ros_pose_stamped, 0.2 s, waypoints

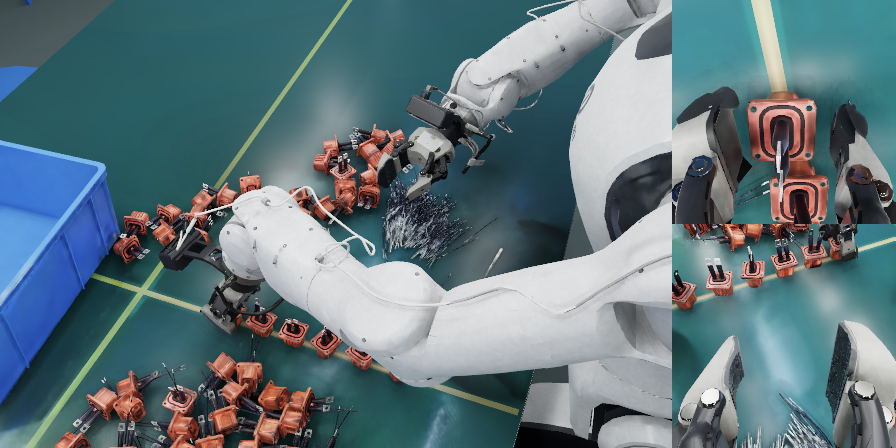R 378 -140 162, 36 89 -27, 93 -37 -1, 54. L 574 86 27, 33 -6 -94, -17 -98 0, 53. Camera 144 727 1001, 25 -65 -72, -93 -36 0
right_pose: {position: {x: 0.3779, y: -0.1401, z: 0.1617}, orientation: {x: -0.663, y: -0.444, z: -0.497, w: 0.340}}
right_gripper: {position: 0.0536}
left_pose: {position: {x: 0.5739, y: 0.0863, z: 0.0265}, orientation: {x: 0.981, y: -0.086, z: 0.171, w: 0.016}}
left_gripper: {position: 0.0526}

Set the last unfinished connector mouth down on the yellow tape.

right_pose: {position: {x: 0.3782, y: -0.1398, z: 0.1617}, orientation: {x: -0.667, y: -0.441, z: -0.496, w: 0.338}}
right_gripper: {position: 0.0539}
left_pose: {position: {x: 0.5727, y: 0.0948, z: 0.0866}, orientation: {x: 0.981, y: -0.083, z: 0.172, w: 0.017}}
